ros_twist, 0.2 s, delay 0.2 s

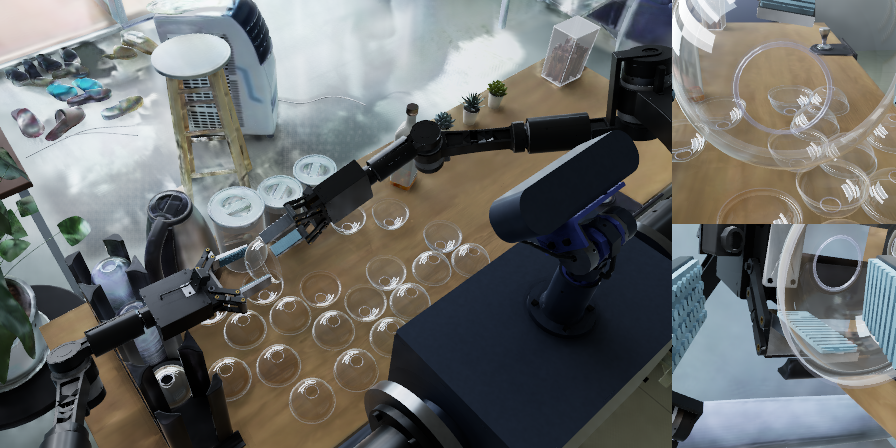R 479 64 315, 12 94 -32, 14 -34 -93, 56. L 487 98 269, -5 -100 -6, -100 5 -1, 75. Camera -120 393 1114, 53 -42 -74, -62 -79 0

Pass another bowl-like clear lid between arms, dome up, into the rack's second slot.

right_twist: {linear: {x: 0.017, y: -0.059, z: -0.006}, angular: {x: -0.07, y: -0.07, z: 0.00}}
right_gripper: {position: 0.084}
left_twist: {linear: {x: 0.013, y: 0.047, z: 0.011}, angular: {x: 0.12, y: -0.14, z: -0.03}}
left_gripper: {position: 0.074}
